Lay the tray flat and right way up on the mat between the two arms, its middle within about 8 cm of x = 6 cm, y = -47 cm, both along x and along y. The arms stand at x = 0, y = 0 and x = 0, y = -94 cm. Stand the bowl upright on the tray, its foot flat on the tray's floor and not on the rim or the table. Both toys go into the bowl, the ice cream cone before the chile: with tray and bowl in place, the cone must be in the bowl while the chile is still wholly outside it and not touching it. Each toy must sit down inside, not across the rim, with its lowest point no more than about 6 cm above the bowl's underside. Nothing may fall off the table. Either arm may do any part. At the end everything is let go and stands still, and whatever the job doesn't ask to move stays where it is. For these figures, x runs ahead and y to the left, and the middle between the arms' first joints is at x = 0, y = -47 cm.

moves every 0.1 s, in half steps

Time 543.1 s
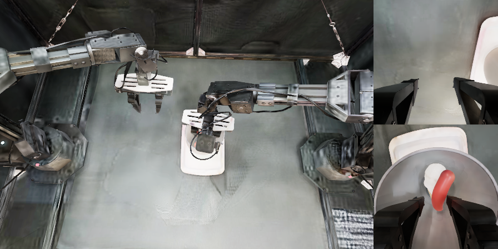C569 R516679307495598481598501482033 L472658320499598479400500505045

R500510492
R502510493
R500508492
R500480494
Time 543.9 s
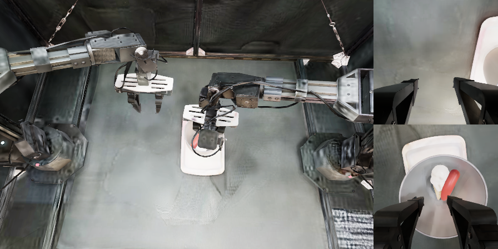C569 R518669306498598479598498482034 L472658320499598479400500505045

R546382488
R561402487501500504527
R571424486500500503527
R561452487499502501516
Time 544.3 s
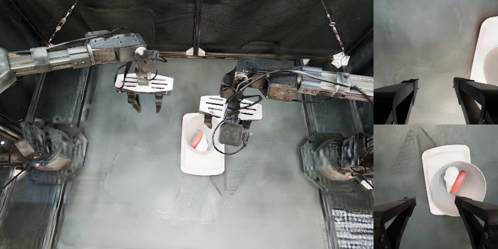C569 R528650304496598480599501483059 L472658320499598479400500505045

R549470491
R527488497
R513496499
R504502499
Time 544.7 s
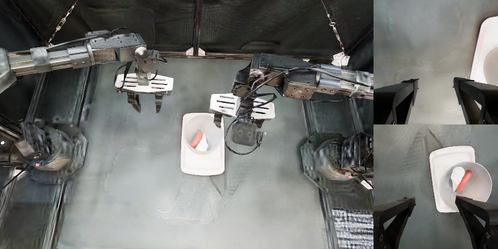C569 R533647303495598480599501483060 L472658320499598479400500505045

hold
hold
hold
hold
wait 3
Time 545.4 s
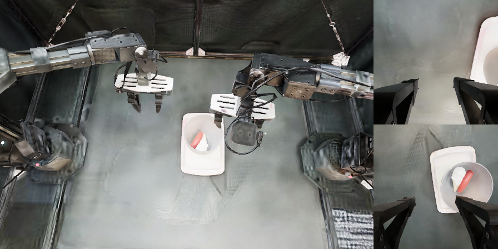C569 R533648303496598480598501482060 L472658320499598479400500505045

hold
hold
hold
hold
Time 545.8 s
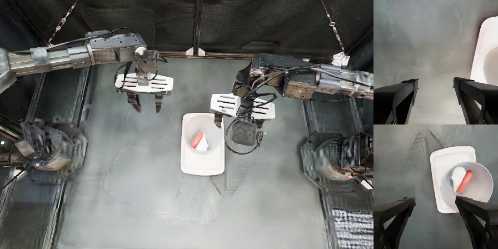C569 R533648303496598480598501482060 L472658320499598479400500505045

hold
hold
hold
hold
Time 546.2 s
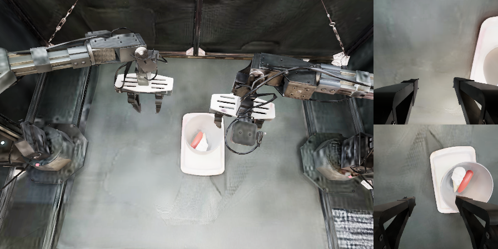C569 R533648303496598480598501482060 L472658320499598479400500505045

done
